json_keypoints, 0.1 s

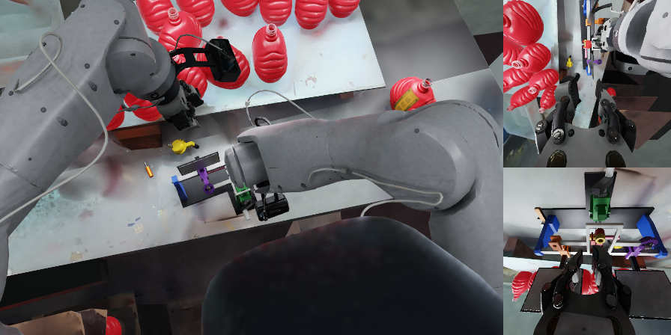R 456 -29 156, 29 2 -96, -11 99 -2, 16. L 494 59 390, 0 -24 -97, -99 -10 3, 27. Camera 163 35 1042, 31 -8 -95, -26 -97 0
{"right": {"points": [421.5, -31.2, 271.0, 458.0, -47.3, 156.4, 454.2, -11.1, 155.9]}, "left": {"points": [493.9, 87.3, 506.7, 470.7, 56.7, 390.7, 516.9, 61.3, 389.5]}}

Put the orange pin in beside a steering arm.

{"right": {"points": [408.5, -36.6, 302.3, 445.4, -52.9, 187.8, 441.5, -15.8, 187.3]}, "left": {"points": [487.8, 94.8, 500.7, 464.2, 66.0, 384.2, 511.1, 68.9, 383.5]}}
